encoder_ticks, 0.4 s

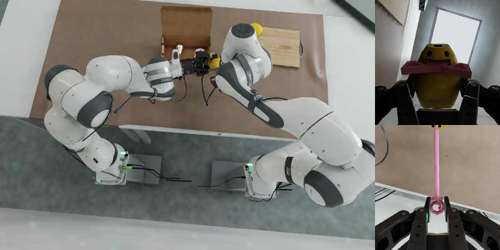R joints 27 -28 10 -132 8 101 21, 288 -136 253, -9 1 -100, 26 -96 -4, 24. L joints -47 7 5 -135 -140 120 51, 446 -101 202, 30 -96 1, 24 9 97, 59. Camera -141 -8 1182, 26 1 -97, 8 -100 1
2360,1733,2167,547,2144,3202,2281,24,1511,2122,2105,517,459,3415,2625,59

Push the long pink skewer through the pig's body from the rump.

2354,1773,2164,572,2136,3216,2275,0,1509,2122,2107,518,459,3415,2625,19
